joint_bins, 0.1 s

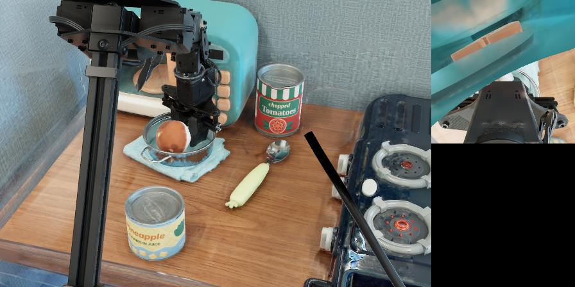R joints 11 40 -17 1 66 32, 426 78 31, 2 -1 -100, -38 -92 0, 19. Camera -222 -189 536, 75 27 -60, 34 -94 0

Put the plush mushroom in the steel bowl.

128 128 128 128 128 128 158
